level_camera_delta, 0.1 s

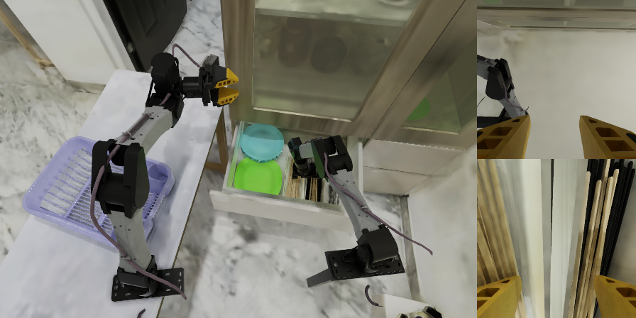R 292 1203 548, 32 95 0, 94 -32 -13, 63. L -26 569 527, 100 0 1, 0 -100 3, 42. Camera 860, -2 88 47, 100 2 0

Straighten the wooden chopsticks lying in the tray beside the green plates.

R491500497500498502499 L500500500
